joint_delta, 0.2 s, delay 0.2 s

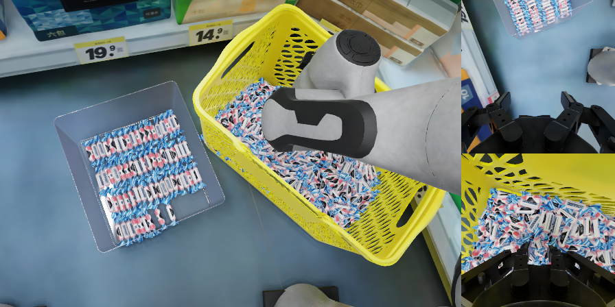R joints 11 8 -8 -150 3 158 -17, 436 -292 75, 0 0 -100, -47 -88 0, 28. L joints 1 -41 0 -154 1 112 45, 325 317 316, 0 2 -100, -100 0 0, 85. Camera 168 -22 830, 24 -17 -96, -4 -99 16

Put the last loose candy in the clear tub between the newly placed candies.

R497499504504499490501472
